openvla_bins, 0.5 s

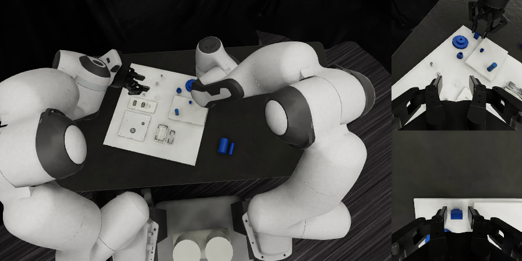R 48 -155 1149, 2 33 95, -22 92 -31, 36. L -204 -183 1065, 63 6 77, 41 82 -40, 46. Camera 1091, -1 -30 -95

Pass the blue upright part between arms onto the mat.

128 128 128 128 128 128 108 185 143 121 147 158 152 137
